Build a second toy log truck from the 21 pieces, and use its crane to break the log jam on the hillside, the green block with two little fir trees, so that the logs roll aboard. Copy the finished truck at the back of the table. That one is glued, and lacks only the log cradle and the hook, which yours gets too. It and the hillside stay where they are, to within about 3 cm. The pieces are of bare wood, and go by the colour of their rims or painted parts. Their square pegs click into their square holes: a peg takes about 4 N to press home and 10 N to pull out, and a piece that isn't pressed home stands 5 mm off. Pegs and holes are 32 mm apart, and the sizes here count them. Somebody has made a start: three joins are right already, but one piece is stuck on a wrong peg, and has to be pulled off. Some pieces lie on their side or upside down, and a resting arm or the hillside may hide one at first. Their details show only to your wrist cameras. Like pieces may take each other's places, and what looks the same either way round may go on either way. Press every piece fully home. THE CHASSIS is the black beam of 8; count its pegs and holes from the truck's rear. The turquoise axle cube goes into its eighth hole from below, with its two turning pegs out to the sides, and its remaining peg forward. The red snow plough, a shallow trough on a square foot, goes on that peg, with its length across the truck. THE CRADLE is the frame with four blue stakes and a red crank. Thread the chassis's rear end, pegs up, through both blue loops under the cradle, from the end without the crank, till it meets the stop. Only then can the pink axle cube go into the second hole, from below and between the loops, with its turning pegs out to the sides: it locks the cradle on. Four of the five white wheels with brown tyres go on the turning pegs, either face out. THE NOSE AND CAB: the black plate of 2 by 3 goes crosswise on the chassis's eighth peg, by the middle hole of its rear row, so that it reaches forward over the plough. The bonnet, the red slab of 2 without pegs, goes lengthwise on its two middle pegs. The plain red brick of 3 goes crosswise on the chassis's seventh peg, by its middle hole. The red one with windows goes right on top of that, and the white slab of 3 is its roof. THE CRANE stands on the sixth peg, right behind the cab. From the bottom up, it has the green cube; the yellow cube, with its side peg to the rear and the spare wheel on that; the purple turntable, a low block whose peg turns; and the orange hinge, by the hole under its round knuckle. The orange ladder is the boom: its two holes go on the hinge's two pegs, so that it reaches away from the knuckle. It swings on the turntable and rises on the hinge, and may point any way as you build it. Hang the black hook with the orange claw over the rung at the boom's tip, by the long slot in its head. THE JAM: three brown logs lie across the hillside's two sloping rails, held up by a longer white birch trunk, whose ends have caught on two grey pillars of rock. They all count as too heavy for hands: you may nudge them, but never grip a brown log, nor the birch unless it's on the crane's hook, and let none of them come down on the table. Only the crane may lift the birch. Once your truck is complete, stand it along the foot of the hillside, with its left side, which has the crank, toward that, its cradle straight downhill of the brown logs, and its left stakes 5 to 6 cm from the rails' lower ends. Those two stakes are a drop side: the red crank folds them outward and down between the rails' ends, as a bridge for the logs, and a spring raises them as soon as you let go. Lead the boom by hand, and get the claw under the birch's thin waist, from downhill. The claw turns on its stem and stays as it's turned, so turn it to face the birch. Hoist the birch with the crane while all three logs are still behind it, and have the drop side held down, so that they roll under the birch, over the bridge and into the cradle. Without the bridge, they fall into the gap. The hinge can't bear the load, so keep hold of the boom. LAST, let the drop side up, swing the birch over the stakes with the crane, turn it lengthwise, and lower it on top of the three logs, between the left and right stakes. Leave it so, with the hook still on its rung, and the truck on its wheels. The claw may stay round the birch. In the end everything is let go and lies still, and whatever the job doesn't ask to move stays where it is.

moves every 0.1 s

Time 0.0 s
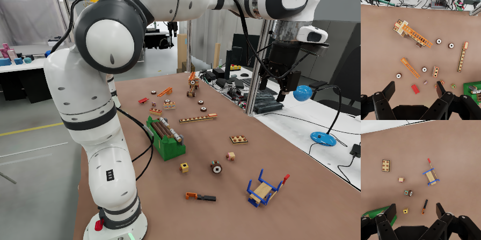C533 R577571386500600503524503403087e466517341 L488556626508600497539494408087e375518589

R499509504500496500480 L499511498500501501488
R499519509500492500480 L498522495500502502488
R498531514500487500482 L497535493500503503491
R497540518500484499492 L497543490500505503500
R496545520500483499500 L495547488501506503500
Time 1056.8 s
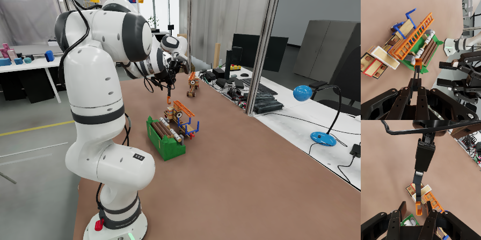C533 R479610503518587546598486488049e457520361 L482615519475568431482427434012e389523578

R500499495
R500498495
R500498495
R500498495
R500498495
R500498495
R500498495
R500498497
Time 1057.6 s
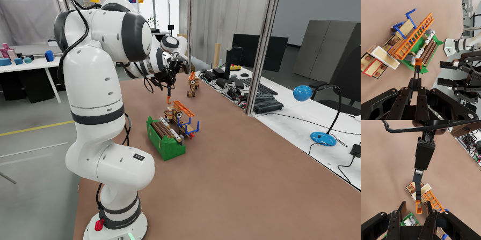C533 R479610502518588544598486488049e457519361 L482615519475568431482427434012e389523578

R500498498
hold
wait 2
R501509490
R502517480
R502522474
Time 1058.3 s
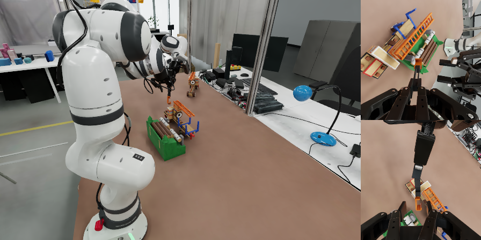C533 R479613499518589543598486488049e456519360 L482615519475568431482427434012e389523578

R501522473
R501516479
R501509485
R503512497503499499500
R505517507503499499500
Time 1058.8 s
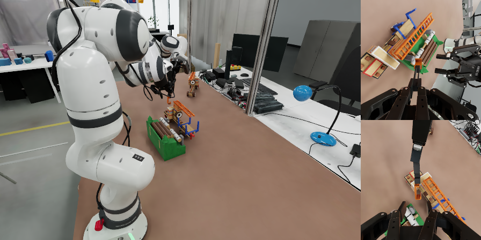C533 R479619492518589542598486488049e456518356 L482615519475568431482427434012e389523578

R506523514503499499500
R507527519
R506525520
R506523520
R506518521
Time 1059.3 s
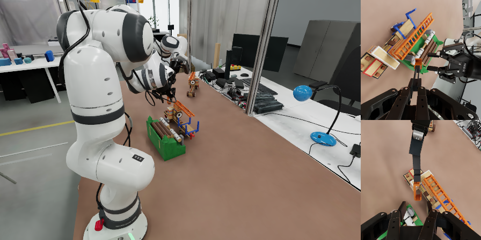C533 R481627493517589543598486490049e458520361 L482615519475568431482427434012e389523578

R506514521
R506510521
R506509520
R505509520
R505510520
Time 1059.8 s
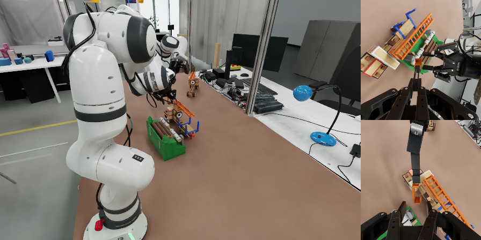C533 R482631495517589543598486489049e459521365 L482615519475568431482427434012e389523578

R505510519
R505509519
R504507518
R503505517
R503503516
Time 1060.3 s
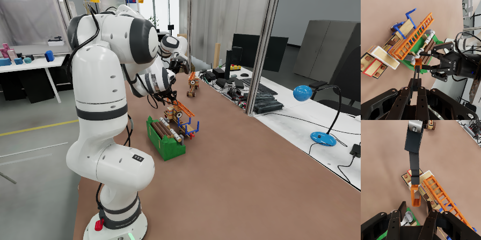C533 R482633497517589543598486489049e460522367 L482615518475568431482427434012e389523578

R502503515
R502502514
R502503514
R502503514
R502503514
R502503514
R502503514
R502503512
R500503509
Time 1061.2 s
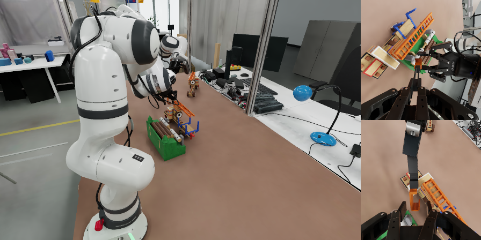C533 R483633499518588544598486488049e461523368 L482615519475568431482427434012e389523578

R499501506
R499499503
R499498502
R499498501
hold
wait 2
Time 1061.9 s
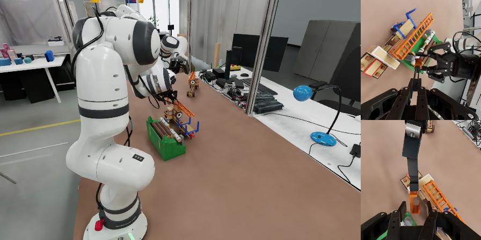C533 R483634500518588544598486488049e461523370 L482615519475568431482427434012e389523578

R499499500500500500460
R499499500500500500460
R500499499500500500460
R500500499500500500464
R500500499500500500474
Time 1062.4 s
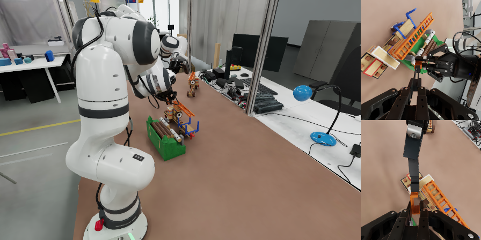C533 R483633500518588545598486488019e461523370 L482615519475568431482427434012e389523578

R500500499500500500481
R500500499500500500481
R500500499500500500481
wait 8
L500500500500502497490
L500501500500505494490
L500501500500510488490
L500501500500514483490
L501501500500516480490
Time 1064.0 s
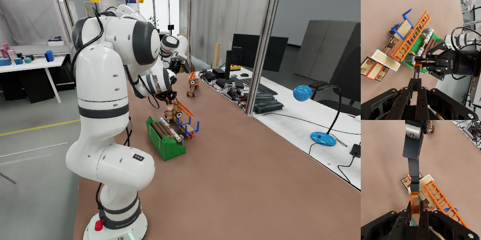C533 R483633500518588545598486488019e461523370 L482615519475570434470429436012e389523578

L501501500500517479490
L500501500500517478490
L500500500500518478490
L499500500500517477490
L498500500500517477490
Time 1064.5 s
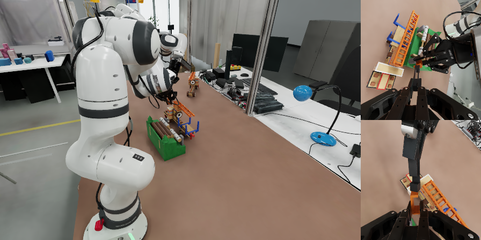C533 R483633500518588545598486488019e461523370 L483616519477576438442439446012e388522578

R498500499 L498500499500515478490
R498500499 L498500499500514480490
R498500499 L497500499500511483490
R498500499 L498500499500508486490
R498500500 L497499499500505490490
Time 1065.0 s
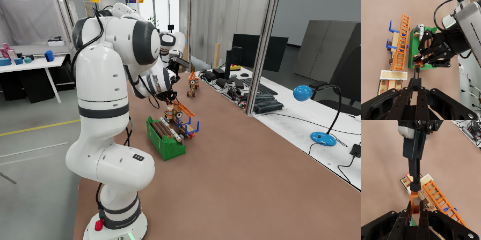C533 R483634500518588545598486488019e461523370 L483616519481579442425450457012e385521578

L498499499500502492490
L498499499500501494490
L498499499500500495490
L499499499500500495490
L499499499500500495490
L499499499500500495490
L499499499500500495490
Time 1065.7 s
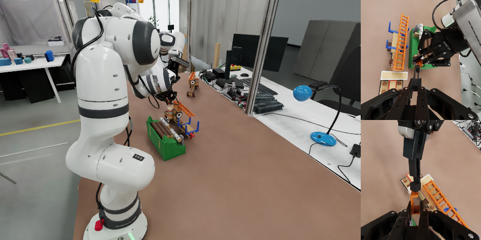C533 R483634500518588545598486488019e461523370 L483616519482579442424451458012e384521578

L499499499500500495490
L499499499500500496490
L499499499500499497490
hold
hold
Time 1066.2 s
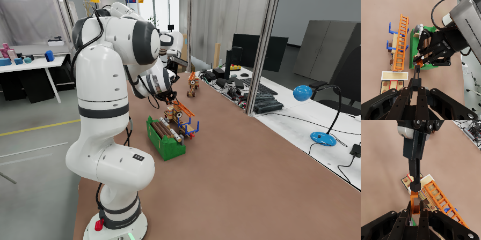C533 R483634500518588545598485489019e461523370 L482616519484580442422454458012e382520578

R501499499500501500531 L502499499
R501499499500501500531 L502499499
R501499499500501500531 L502499499
R502499499500501500522
R504499499500502500513
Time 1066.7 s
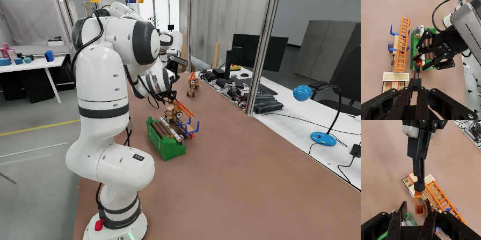C533 R482634500518588545598485490046e461523370 L483615519486580442421455457012e381520578

R504499499 L498501500
R504499499 L498501500
R504499499 L498501500
R504499499 L498501500
R504499499 L498502500
R504499499 L498501500
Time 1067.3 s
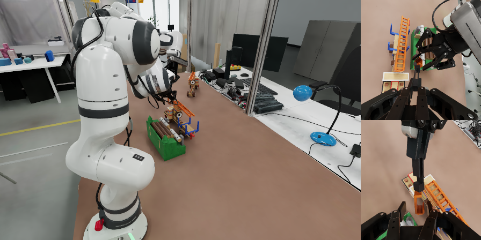C533 R482634500518588545598486489050e461523370 L483615519486580442421455457012e381520578

R504499499
R504499499
R503499499
hold
R499496498
